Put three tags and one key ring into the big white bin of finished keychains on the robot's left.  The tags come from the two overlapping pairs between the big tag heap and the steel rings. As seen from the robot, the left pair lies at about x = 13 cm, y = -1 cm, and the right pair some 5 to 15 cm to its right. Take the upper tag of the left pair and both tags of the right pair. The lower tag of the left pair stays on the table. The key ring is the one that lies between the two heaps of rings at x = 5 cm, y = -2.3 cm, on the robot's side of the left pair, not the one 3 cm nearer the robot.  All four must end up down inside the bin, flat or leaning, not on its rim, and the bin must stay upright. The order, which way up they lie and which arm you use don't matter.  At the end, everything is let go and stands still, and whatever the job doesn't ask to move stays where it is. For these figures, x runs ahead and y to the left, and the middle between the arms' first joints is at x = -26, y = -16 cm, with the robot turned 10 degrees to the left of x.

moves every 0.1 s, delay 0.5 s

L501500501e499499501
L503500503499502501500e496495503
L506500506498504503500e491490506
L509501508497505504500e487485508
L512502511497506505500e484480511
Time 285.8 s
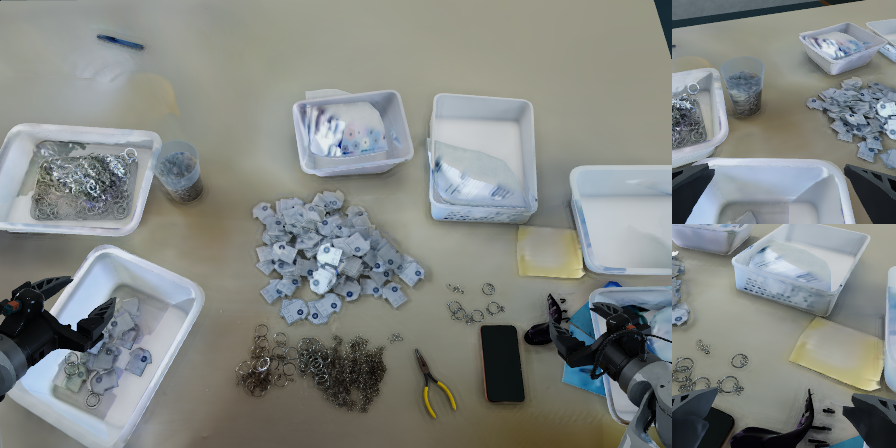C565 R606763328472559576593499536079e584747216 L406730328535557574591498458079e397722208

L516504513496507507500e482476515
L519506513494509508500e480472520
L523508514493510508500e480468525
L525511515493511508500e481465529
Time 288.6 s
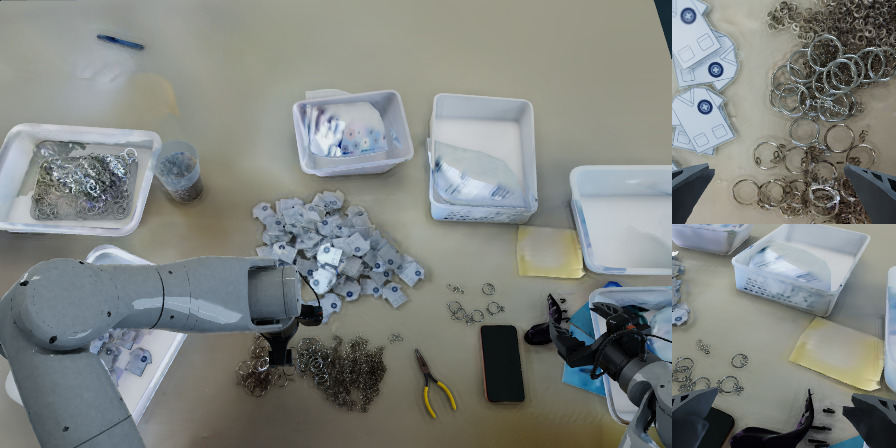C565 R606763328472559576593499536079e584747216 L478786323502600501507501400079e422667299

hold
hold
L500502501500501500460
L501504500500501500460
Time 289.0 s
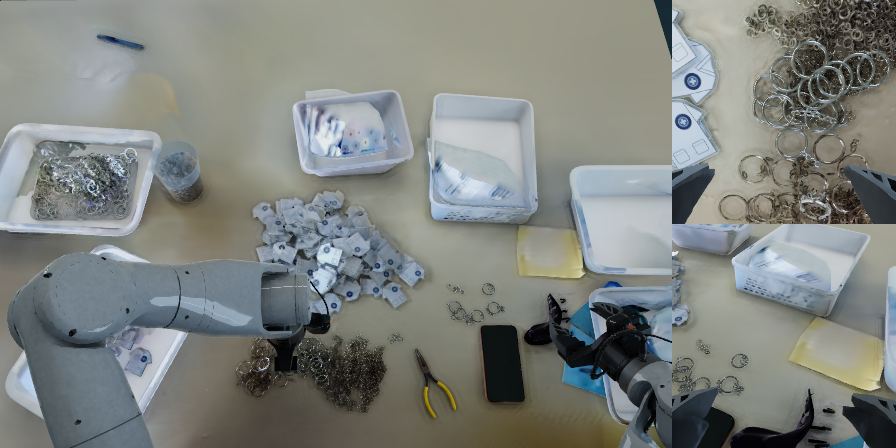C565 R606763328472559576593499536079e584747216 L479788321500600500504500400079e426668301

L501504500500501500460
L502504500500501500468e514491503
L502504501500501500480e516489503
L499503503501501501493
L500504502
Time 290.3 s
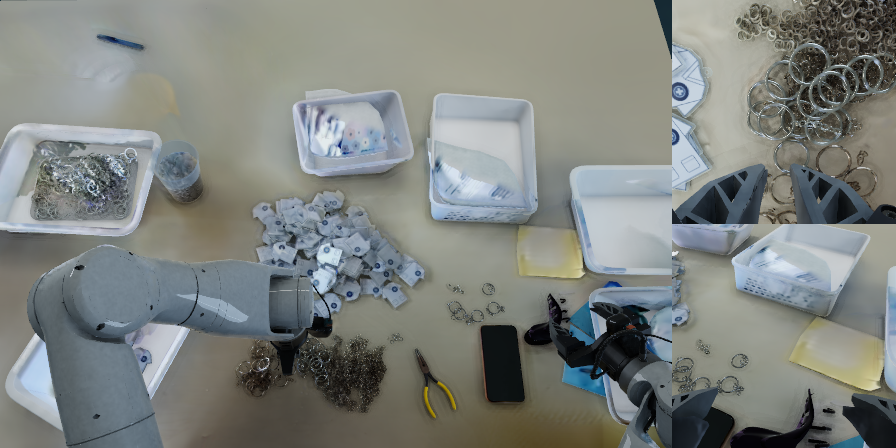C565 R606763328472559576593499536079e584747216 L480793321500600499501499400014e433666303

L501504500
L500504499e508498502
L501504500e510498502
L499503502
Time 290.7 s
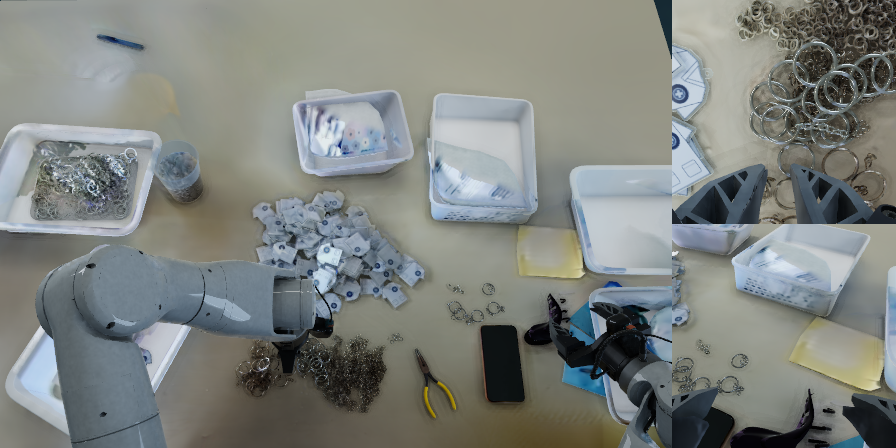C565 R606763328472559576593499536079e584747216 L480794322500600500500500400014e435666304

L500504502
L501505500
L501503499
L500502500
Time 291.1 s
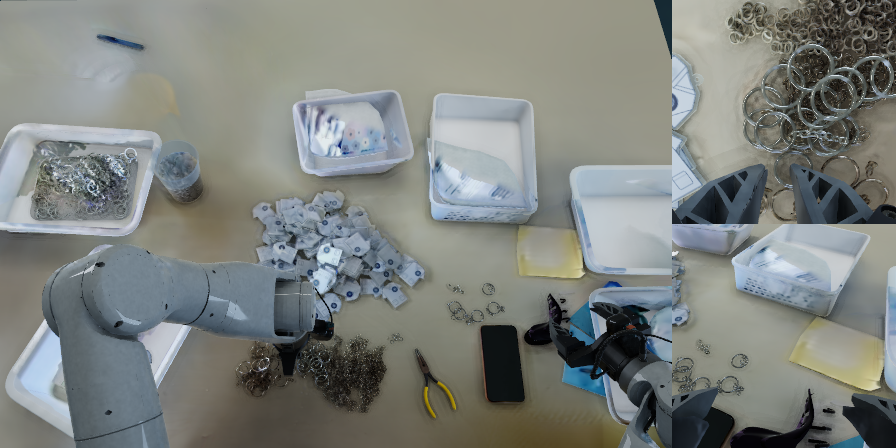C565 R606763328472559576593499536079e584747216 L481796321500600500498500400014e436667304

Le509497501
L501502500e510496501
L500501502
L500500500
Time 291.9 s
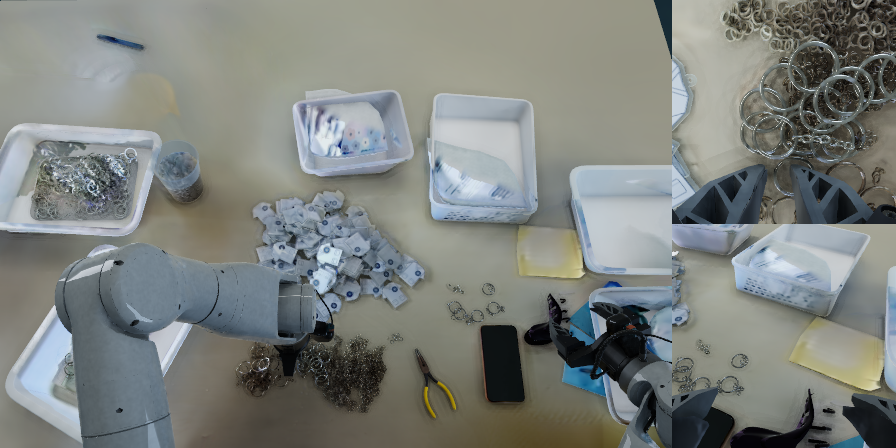C565 R606763328472559576593499536079e584747216 L481798321500600500498500400013e440667305

L500501500
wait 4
L500501500500500500487
L500501500500500500487
hold
L500499500
hold
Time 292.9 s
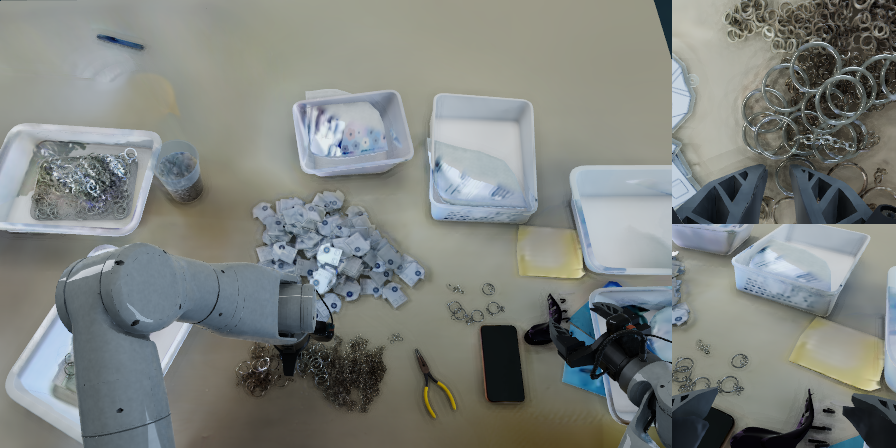C565 R606763328472559576593499536079e584747216 L481798322500600500498500400013e440666305

hold
L500492499
L500484499
L498475500499499500498
L496470501499497500498
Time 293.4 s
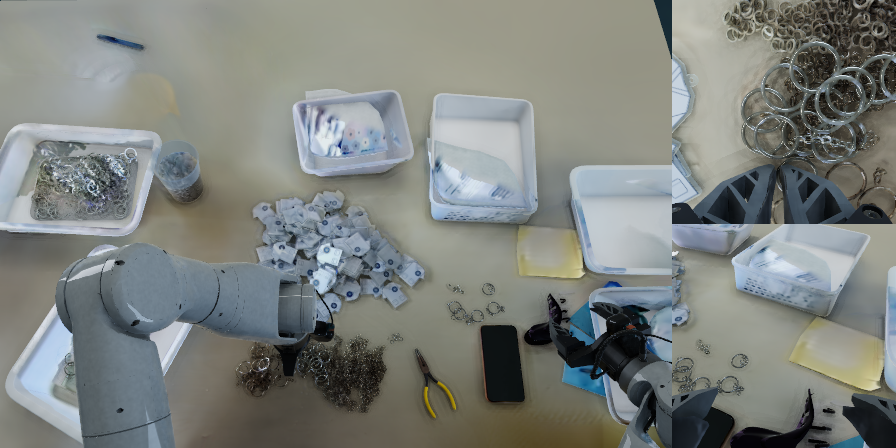C565 R606763328472559576593499536079e584747216 L481798321500600500499500400002e440666305

L482466503501497500498
L469463502501497499498
L460464502500496500498
L458467503500497500498
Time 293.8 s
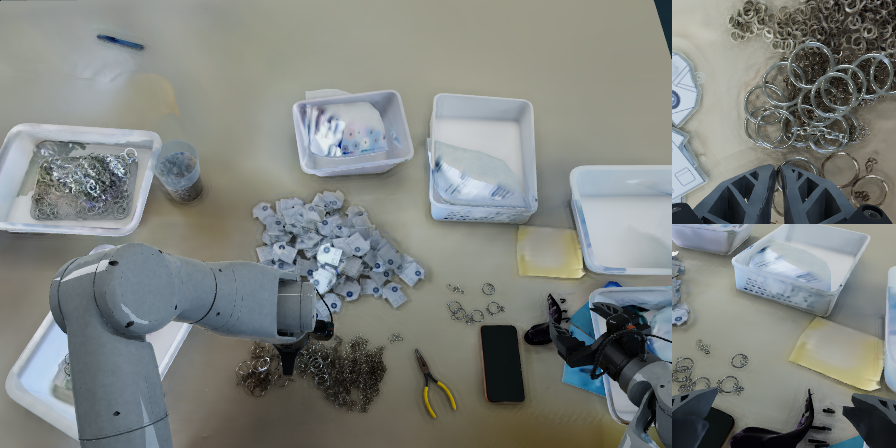C565 R606763328472559576593499536079e584747216 L481794321500600500499500400002e439663303

L457469504500497500498
L456469503500496500498
L457469504501496500498
L457469503501496500498
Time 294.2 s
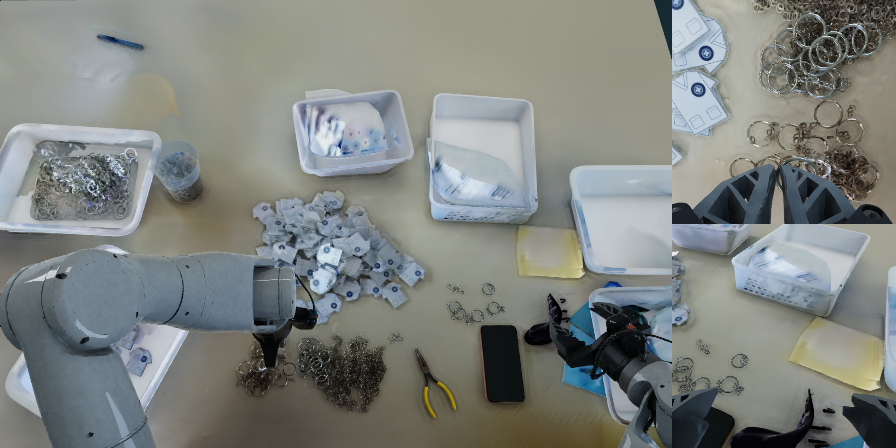C565 R606763328472559576593499536079e584747216 L471780322500600500503500400002e431652296

L457469503500496500498
L456469504500496500498
L455469506
L455469505
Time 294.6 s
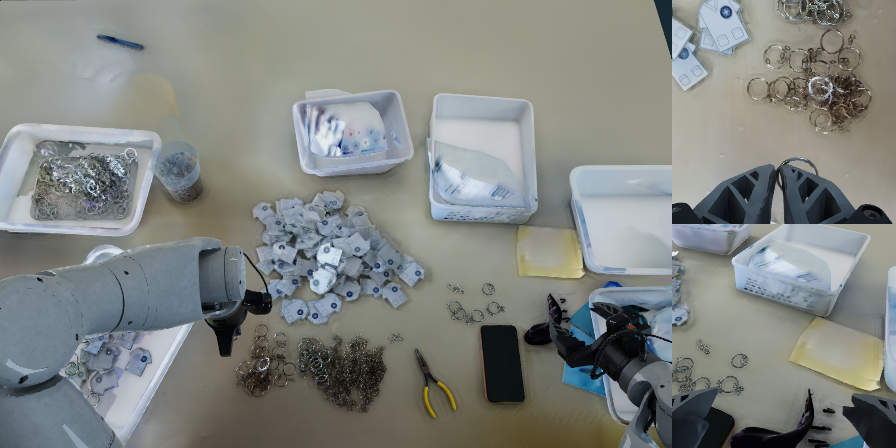C565 R606763328472559576593499536079e584747216 L454768324499600499507499400002e421643284

L473481504
L491493503
hold
hold
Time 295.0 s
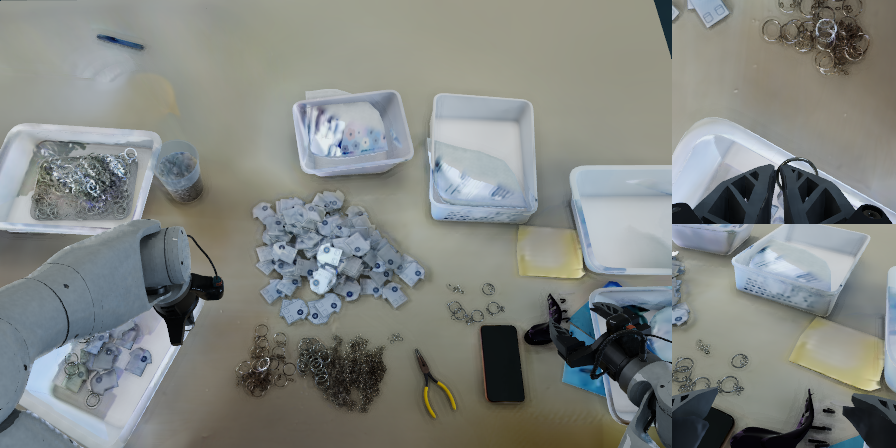C565 R606763328472559576593499536079e584747216 L436755325499600498511498401002e415637273

L498506502e497504502
L491521507501499498498e492513511
L481541511501497497498e487524520
L469559508500495498498e483535526
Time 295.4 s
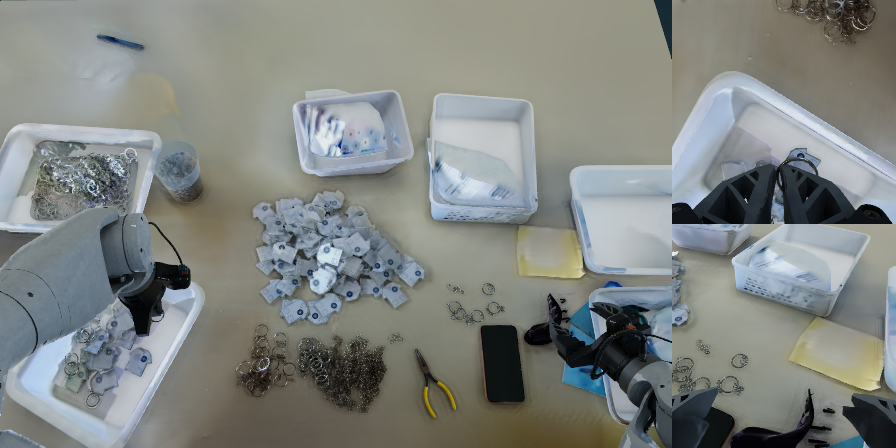C565 R606763328472559576593499536079e584747216 L427749326499600499513499401002e412635267

L460570501499493499498e481543526
L454574492498493500498e482546522
L453569484498494501498e484543516
L460556480498494502498e487535510
L474536484499496502498e492523505
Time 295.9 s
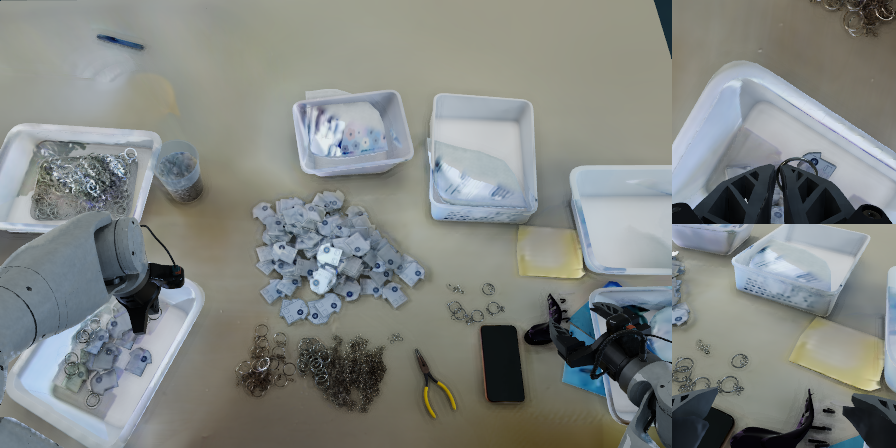C565 R606763328472559576593499536079e584747216 L422760330502600501515501401002e409642272

L489515492e497509502
L497503498
hold
hold
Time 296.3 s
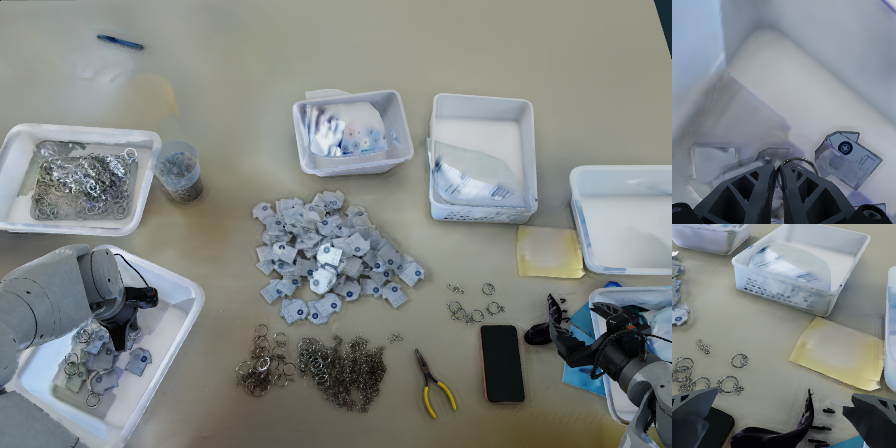C565 R606763328472559576593499536079e584747216 L404788328501600501523500403002e402658280

hold
L500499501500500500540
L500498501500500500540
L510480502500499500536
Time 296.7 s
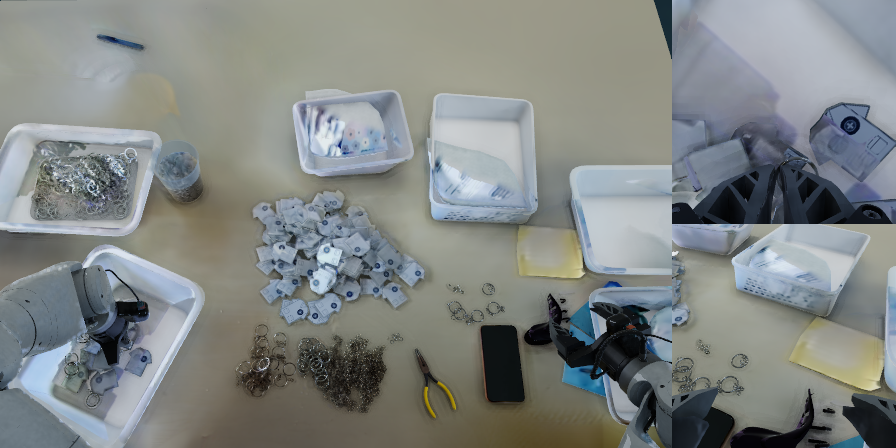C565 R606763328472559576593499536079e584747216 L399794325500600500526500403002e401662281

L521464504500497500516
L531459507500497500505
L534461506500497500500
L537463507500497499500
L538464507500497499500
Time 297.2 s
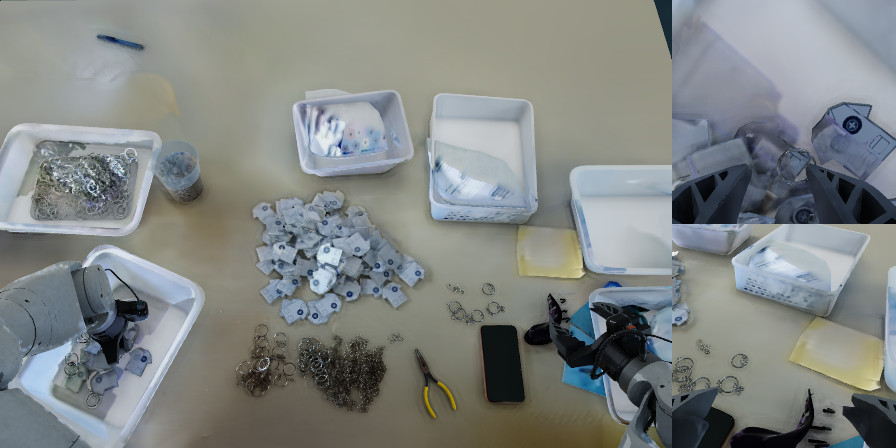C565 R606763328472559576593499536079e584747216 L400793325500600500526500404038e401661281

L538465507500497500500
L538465507500498500500
L539466507
L539466507
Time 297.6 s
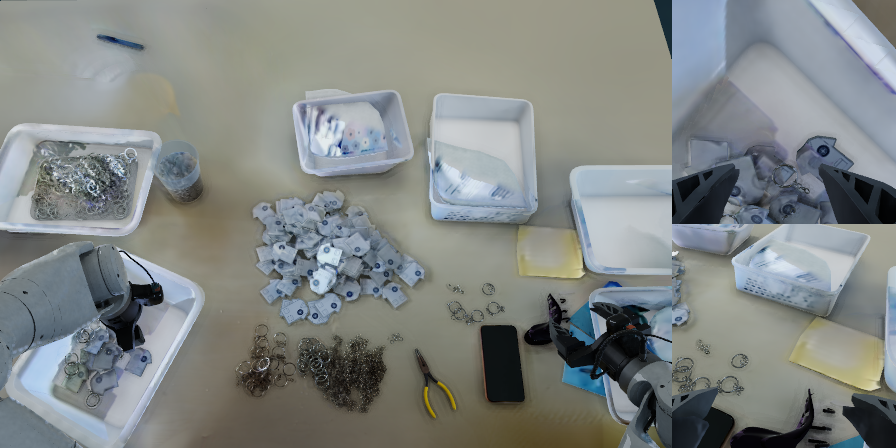C565 R606763328472559576593499536079e584747216 L411777327500600500532500405048e404651277

L524480504
L508494501
L501500497
L501500497
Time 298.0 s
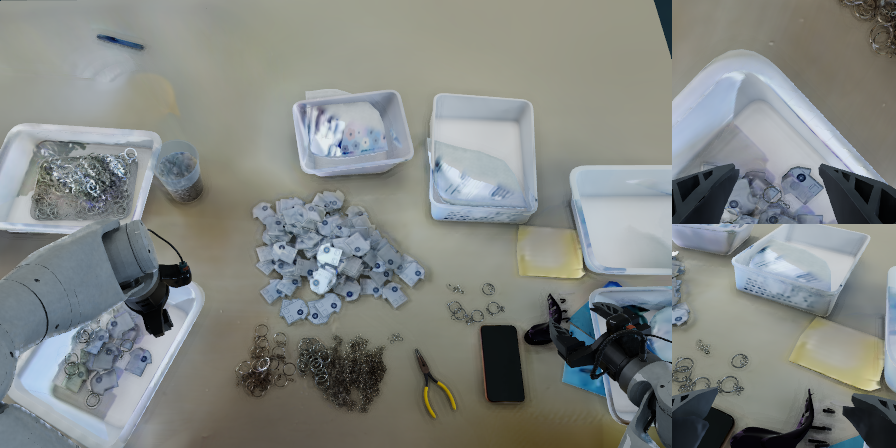C565 R606763328472559576593499536079e584747216 L426763330500600499537500407048e409643275

L501500498
L500501498
hold
L503503502500499500500e503501504
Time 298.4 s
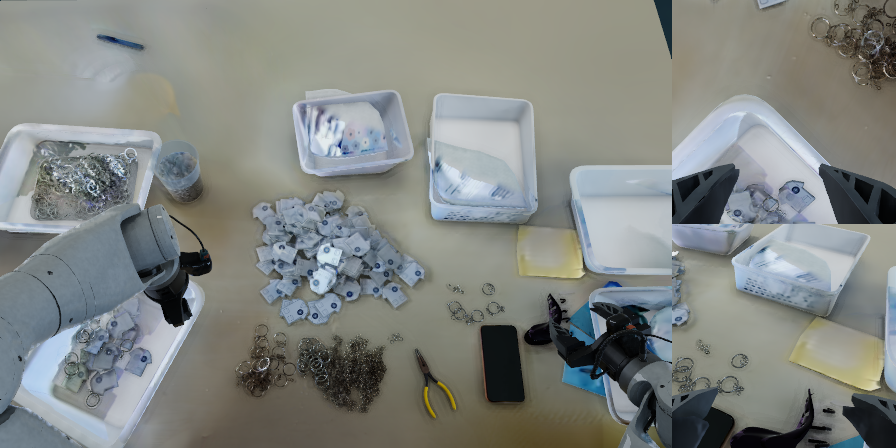C565 R606763328472559576593499536079e584747216 L434756331500600500536500407048e413640275

L512511511501497501500e511504516
L524522523503496502500e522510531
L538535528503496501500e531518543
L550546525501495501500e538528549
L561555516500495500500e542537548
L567558505499496499500e543542543
L565554493497496499500e539543534
L554544488497497499500e531537523
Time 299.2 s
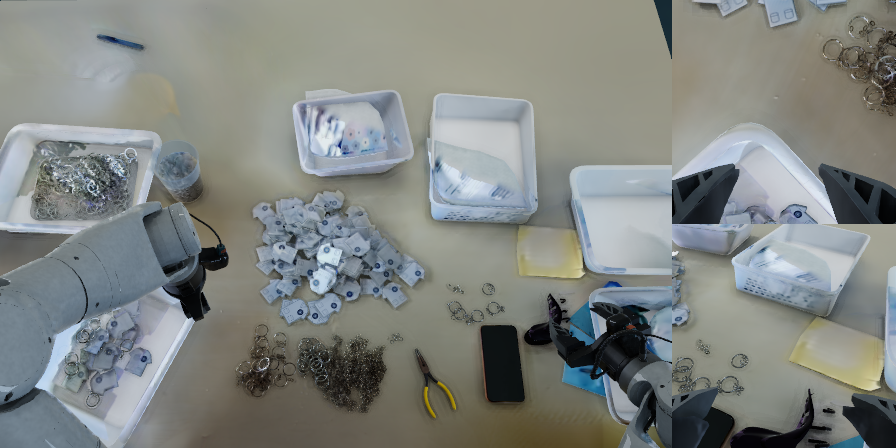C565 R606763328472559576593499536079e584747216 L442763337499600503541503409048e419643283

L535528490498498499500e519524513
L514512496e508511505
L503502502
L500500503
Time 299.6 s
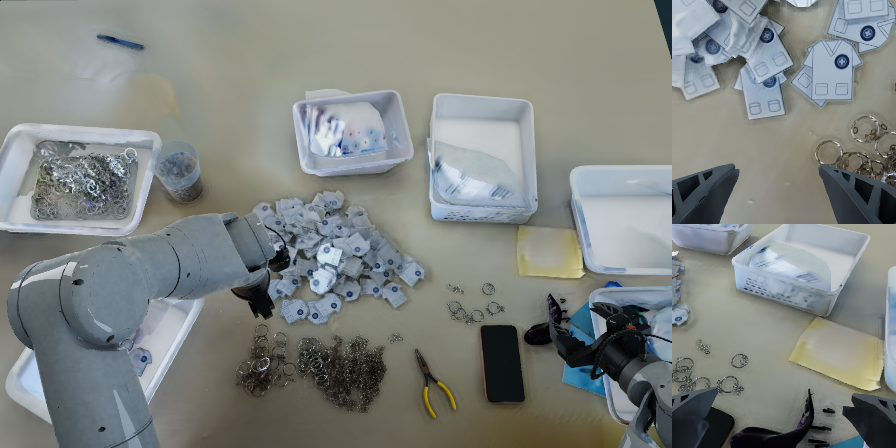C565 R606763328472559576593499536079e584747216 L466784341499600502549502413048e435656300

hold
hold
hold
hold
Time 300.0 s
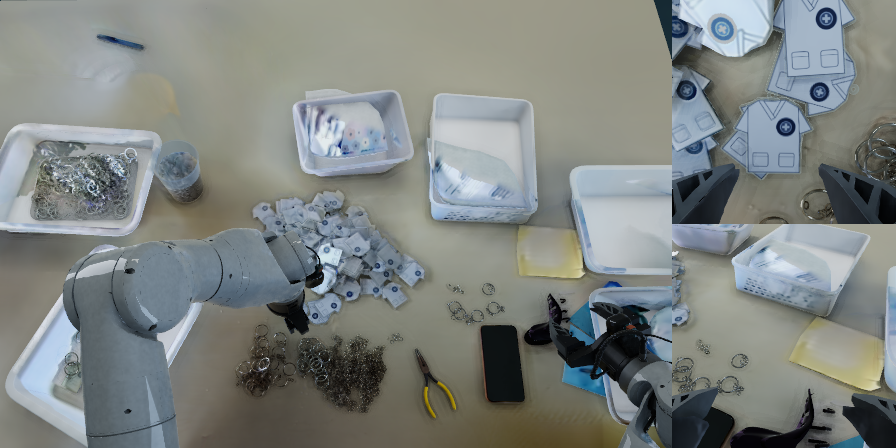C565 R606763328472559576593499536079e584747216 L478793337500600499551500414048e443665305

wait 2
L500502500
L500504501
L500504501
L500504501
L500504501
L500504501
L500504500e507500501
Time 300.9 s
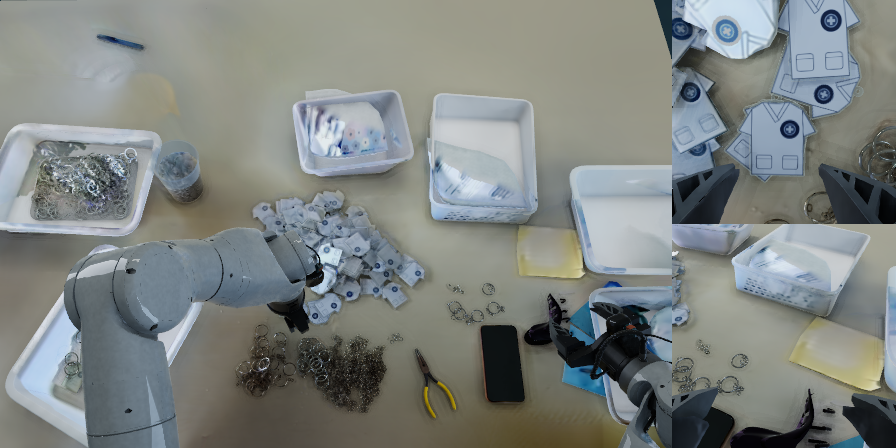C565 R606763328472559576593499536079e584747216 L478794338500600500551500414048e443665305

L499505500e508500501
L498504500
L499504501
L500503499
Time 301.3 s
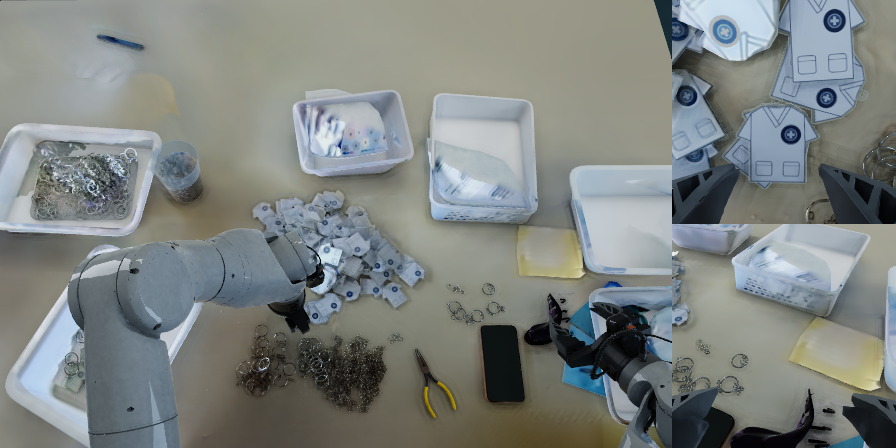C565 R606763328472559576593499536079e584747216 L478795338500600500551500414048e444666305

hold
hold
hold
L500501500500500500460
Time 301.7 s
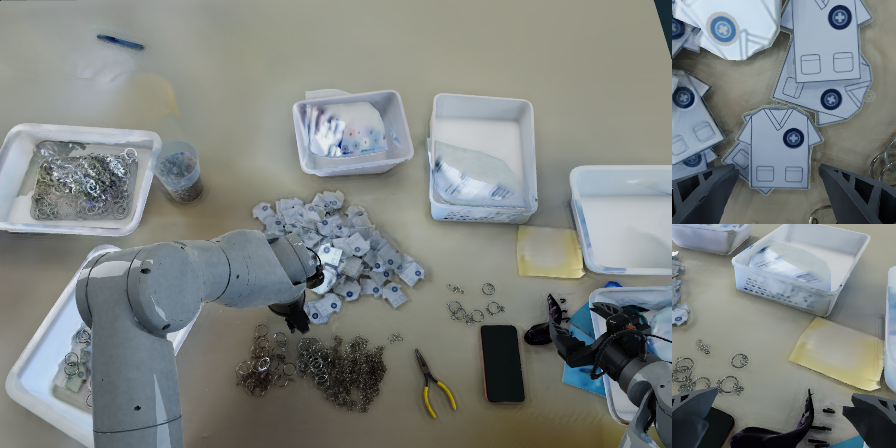C565 R606763328472559576593499536079e584747216 L478797338500600500551500414048e446667306

L500501500500500500460
L500501498499500500465
L500501498499500500465
L500501498500500500465
L500499496
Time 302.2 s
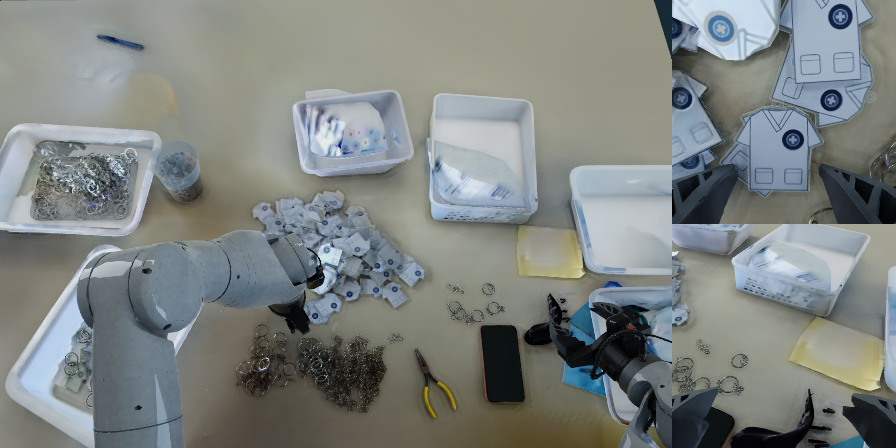C565 R606763328472559576593499536079e584747216 L478797339500600500551500414042e446667306

L501497493
L502493491
L502489493
L491480496
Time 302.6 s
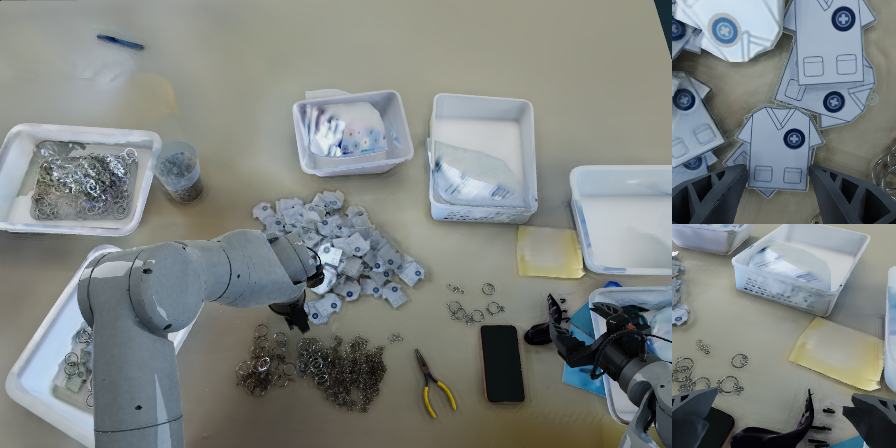C565 R606763328472559576593499536079e584747216 L478797339500600500551500414036e446667306

L481474496
L467467497
L459463494
L454461494500498500490
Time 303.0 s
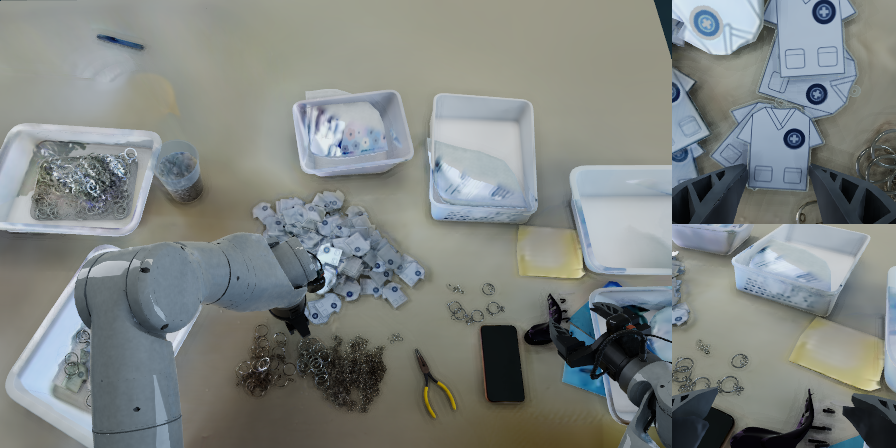C565 R606763328472559576593499536079e584747216 L479796336500600500551500414036e445665305

L455461494
L454461495
L454461494
L454462494
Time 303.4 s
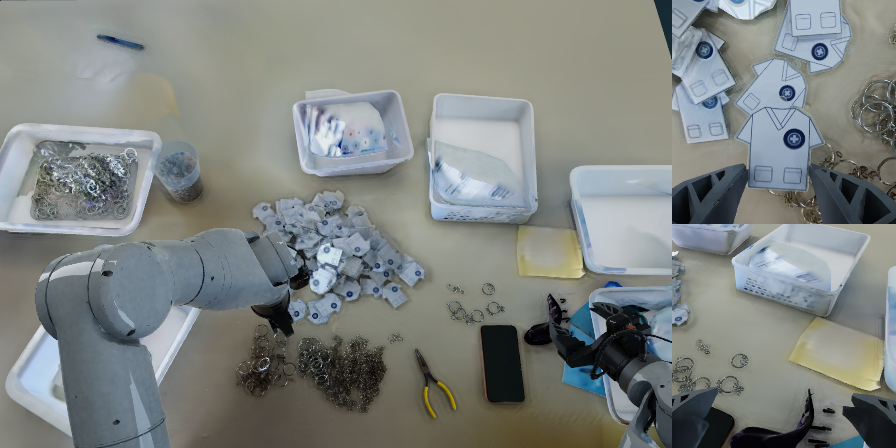C565 R606763328472559576593499536079e584747216 L470785334500600500551500414036e438656300

L455463494501498500490
L455463494
L454463494
L473477498
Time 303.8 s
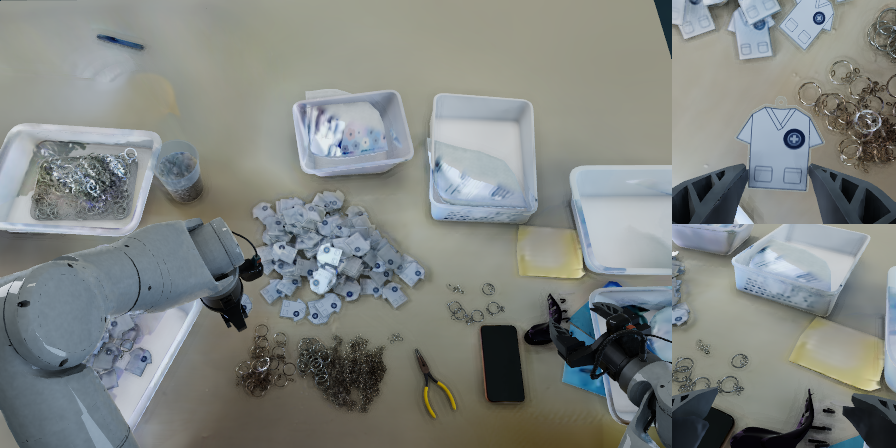C565 R606763328472559576593499536079e584747216 L451770332500600499551499414036e426644288

L491491502
hold
hold
hold
